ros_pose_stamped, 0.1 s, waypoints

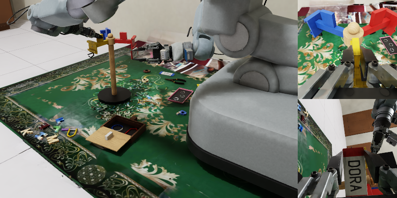R 361 92 283, 76 64 -4, 12 -8 99, 35. L 549 98 331, -7 -88 -46, -100 8 -1, 10. Camera -365 993 696, 51 -71 -48, -81 -58 -1
right_pose: {position: {x: 0.3615, y: 0.0919, z: 0.2827}, orientation: {x: 0.349, y: 0.633, z: 0.646, w: 0.247}}
right_gripper: {position: 0.0350}
left_pose: {position: {x: 0.5494, y: 0.0978, z: 0.3309}, orientation: {x: 0.577, y: -0.632, z: 0.353, w: 0.378}}
left_gripper: {position: 0.0102}

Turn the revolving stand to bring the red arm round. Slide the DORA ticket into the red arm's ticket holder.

right_pose: {position: {x: 0.3651, y: 0.0976, z: 0.2948}, orientation: {x: 0.300, y: 0.642, z: 0.657, w: 0.256}}
right_gripper: {position: 0.0000}
left_pose: {position: {x: 0.5496, y: 0.1014, z: 0.3292}, orientation: {x: 0.580, y: -0.631, z: 0.349, w: 0.379}}
left_gripper: {position: 0.0000}
